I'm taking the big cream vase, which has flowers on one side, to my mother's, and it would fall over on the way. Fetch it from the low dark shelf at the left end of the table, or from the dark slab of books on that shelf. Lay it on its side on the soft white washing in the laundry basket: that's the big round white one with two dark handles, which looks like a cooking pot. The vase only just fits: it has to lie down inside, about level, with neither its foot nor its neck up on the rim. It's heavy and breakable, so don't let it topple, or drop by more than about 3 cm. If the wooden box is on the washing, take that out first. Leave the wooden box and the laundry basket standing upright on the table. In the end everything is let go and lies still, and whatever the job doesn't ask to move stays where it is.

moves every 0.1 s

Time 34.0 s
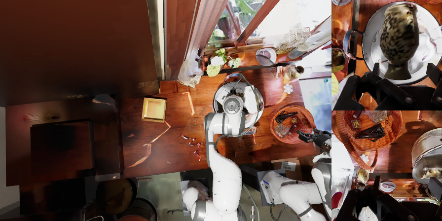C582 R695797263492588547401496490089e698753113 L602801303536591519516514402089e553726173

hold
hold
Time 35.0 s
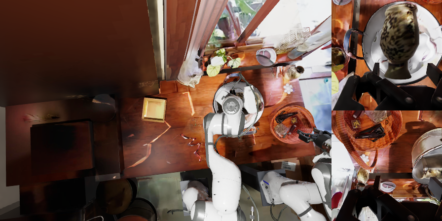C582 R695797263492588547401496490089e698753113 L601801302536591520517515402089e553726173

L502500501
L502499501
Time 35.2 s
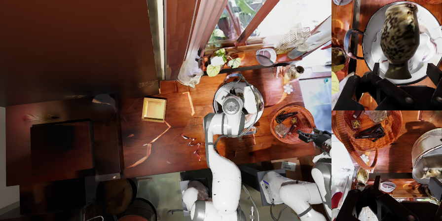C582 R695797263492588547401496490089e698753113 L602801303536591520517515403089e553726173

hold
hold
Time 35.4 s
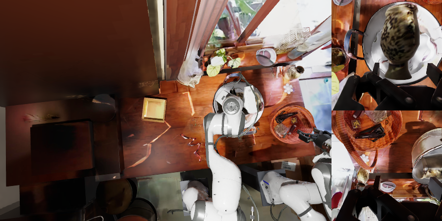C582 R695797263492588547401496490089e698753113 L602801303536591520517515403089e553726173

hold
hold
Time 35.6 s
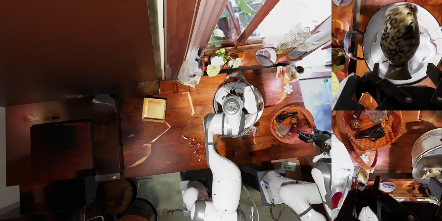C582 R695797263492588547401496490089e698753113 L602801303536591520517515403089e553726173

hold
hold
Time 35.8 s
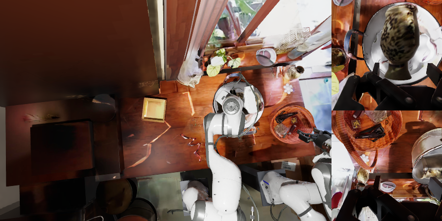C582 R695797263492588547401496490089e698753113 L602801303537591520517515403089e553726173

hold
hold
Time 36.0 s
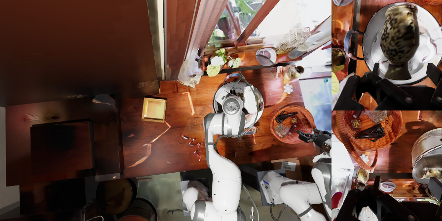C582 R695797263492588547401496490089e698753113 L602801303537591520517515403089e553726173

hold
hold
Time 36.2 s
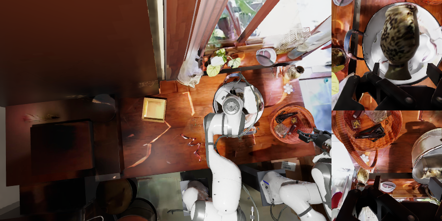C582 R695797263492588547401496490089e698753113 L602801303537591520517515403089e553726173

hold
hold
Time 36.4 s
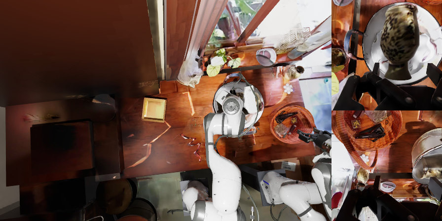C582 R695797263492588547401496490089e698753113 L602801303537591520517515403089e553726173

done
